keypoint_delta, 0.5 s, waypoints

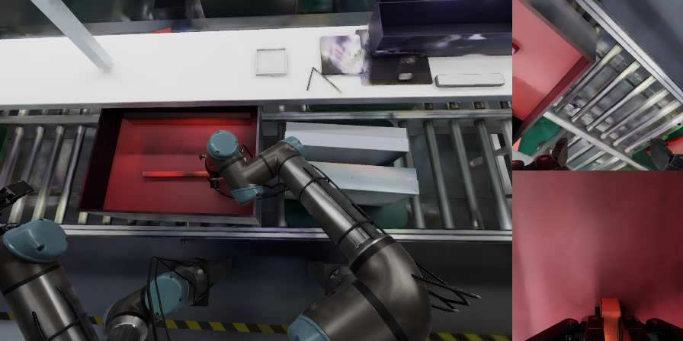R -213 857 239, -30 95 0, -1 0 -100, 15. L -654 576 104, -33 86 39, -76 0 -65, 88. Camera 1037, -6 96 28, 100 7 0

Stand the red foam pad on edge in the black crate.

R501503500499501520499500480 L500500500
